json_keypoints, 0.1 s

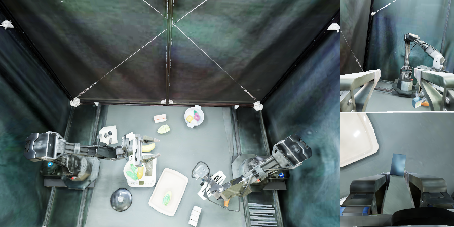R -62 -199 116, 37 19 -91, 67 -74 12, 22. L 58 39 281, 10 -96 25, -99 -7 14, 60. Camera -218 4 1217, 43 -2 -90, 1 -100 3
{"right": {"points": [-106.7, -221.9, 224.5, -75.7, -183.2, 113.2, -47.9, -213.9, 118.1]}, "left": {"points": [46.4, 154.4, 250.6, 19.0, 36.2, 286.3, 97.9, 41.5, 275.2]}}

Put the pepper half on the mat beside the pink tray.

{"right": {"points": [-142.4, -235.1, 198.9, -105.8, -196.7, 89.8, -82.8, -223.2, 94.0]}, "left": {"points": [46.4, 154.3, 250.6, 19.0, 36.2, 286.4, 97.9, 41.5, 275.3]}}
